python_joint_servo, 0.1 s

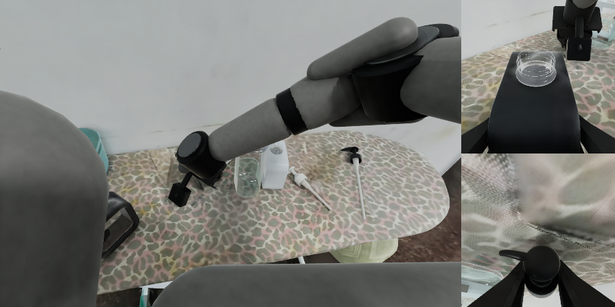R joints -78 -7 -101 -85 -18 45 -67, 452 103 25, 35 -26 -90, 62 78 2, 29. L joints -45 94 -113 -97 48 -73 -5, 270 324 89, 83 -52 -23, -53 -85 -2, 50. Torso joints 444. Base. Camera 64 61 509, 70 -1 -72, -1 -100 0
right.servo_j([-1.359, -0.124, -1.758, -1.479, -0.312, 0.779, -1.172])
right.gripper.move(0.029)
left.servo_j([-0.788, 1.645, -1.973, -1.686, 0.842, -1.269, -0.079])
left.gripper.move(0.050)
torso.move(0.444)
base.move(0.000, 0.000, 0.000)

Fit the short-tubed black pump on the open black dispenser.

right.servo_j([-1.371, -0.118, -1.752, -1.488, -0.307, 0.775, -1.173])
right.gripper.move(0.000)
left.gripper.move(0.040)
base.move(0.000, 0.000, -0.001)
